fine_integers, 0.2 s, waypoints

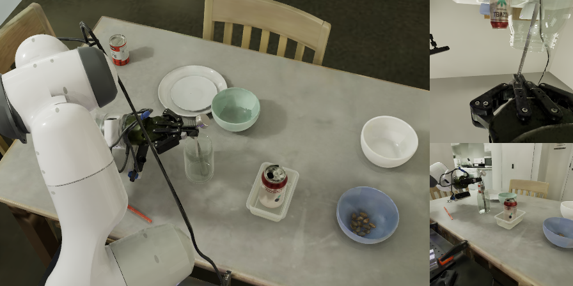R 447 43 198, 18 -97 17, 98 17 -3, 6. Camera -290 -264 1227, 56 19 -80, 32 -95 0
44713,4291,19842,9495,11705,-11649,610

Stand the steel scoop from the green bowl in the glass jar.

45325,4949,15938,9545,11794,-11522,0
